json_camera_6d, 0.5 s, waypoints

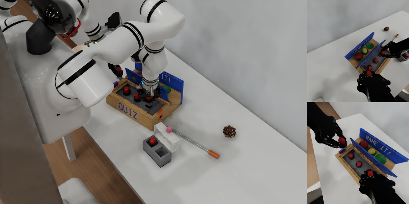R -18 -16 1351, -4 36 93, 100 -7 7, 32. L -142 -127 1389, 37 64 67, 9 70 -71, 32. Camera 1032, 0 -72 -70
{"right": {"position": [-0.018, -0.016, 1.351], "rotation": [-0.089, -0.930, 0.358, 0.995, -0.069, 0.069], "gripper": 0.032}, "left": {"position": [-0.142, -0.127, 1.389], "rotation": [0.925, -0.321, -0.201, 0.088, 0.698, -0.710], "gripper": 0.032}}

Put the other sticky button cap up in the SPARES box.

{"right": {"position": [-0.016, -0.049, 1.304], "rotation": [0.069, -0.914, 0.399, 0.998, 0.061, -0.033], "gripper": 0.000}, "left": {"position": [-0.142, -0.127, 1.388], "rotation": [0.925, -0.321, -0.204, 0.086, 0.698, -0.711], "gripper": 0.000}}
